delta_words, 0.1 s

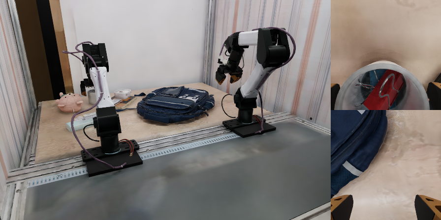R 313 307 1196, -13 91 39, 95 -1 32, 63. L -410 398 1306, -17 88 44, 93 0 36, 88. Camera 457, 0 36 93, 100 0 0

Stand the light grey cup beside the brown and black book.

R right 0 tipaway 0 open 1 L right 11 up 59 near 26 tipnear 1 tipright 1 open 1
